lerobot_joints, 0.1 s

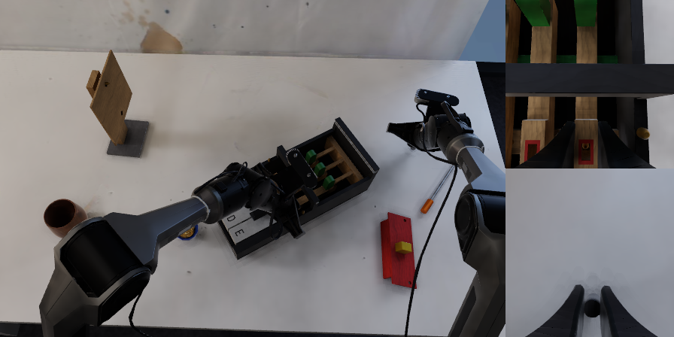R joints -11 125 -85 -9 28 16, 513 -362 47, 46 -13 -88, -27 -96 1, 11. L joints -47 115 -78 -15 30 26, 325 -59 78, 23 -39 -89, -87 -50 -1, 16. Camera -7 6 875, 46 2 -89, 3 -100 0
{"right_j1.pos": -11.0, "right_j2.pos": 125.0, "right_j3.pos": -85.4, "right_j4.pos": -8.7, "right_j5.pos": 27.6, "right_j6.pos": 15.7, "right_grip.pos": 11, "left_j1.pos": -46.9, "left_j2.pos": 114.5, "left_j3.pos": -77.6, "left_j4.pos": -15.1, "left_j5.pos": 30.5, "left_j6.pos": 26.5, "left_grip.pos": 16}

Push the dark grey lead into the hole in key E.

{"right_j1.pos": -10.8, "right_j2.pos": 125.8, "right_j3.pos": -85.1, "right_j4.pos": -9.6, "right_j5.pos": 26.8, "right_j6.pos": 16.5, "right_grip.pos": 0, "left_j1.pos": -46.5, "left_j2.pos": 114.5, "left_j3.pos": -77.0, "left_j4.pos": -15.4, "left_j5.pos": 31.0, "left_j6.pos": 26.4, "left_grip.pos": 0}
